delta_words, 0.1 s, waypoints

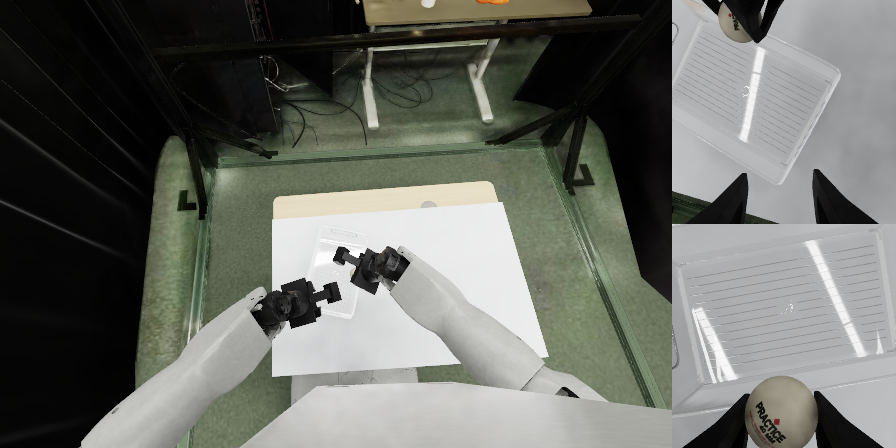R 50 913 240, -35 93 14, 38 0 93, 39. L -65 848 158, 36 90 25, 27 16 -95, 39. Base. Camera 1043, -1 92 40, 100 1 0

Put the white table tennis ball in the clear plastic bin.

R left 6 down 14 away 15 close 4 L ccw 1 close 1 B500500500
